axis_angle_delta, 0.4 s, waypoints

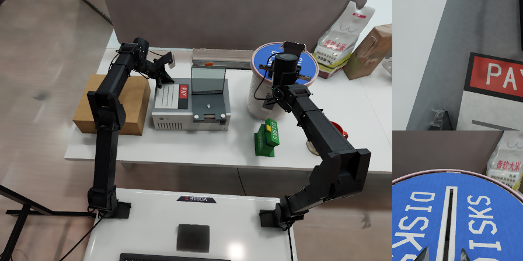R 471 -290 303, 90 -30 -31, -32 -95 0, 21. L 529 136 133, 16 -70 -70, -97 -23 0, 0. Camera -186 -9 864, 54 3 -84, 6 -100 1

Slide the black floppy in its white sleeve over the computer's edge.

right position: -1.4 6.1 2.6; rotation: 0.99 0.01 -0.16 19.7; gripper: 2.2
left position: 0.0 0.1 -1.2; rotation: -0.06 0.00 -1.00 2.0
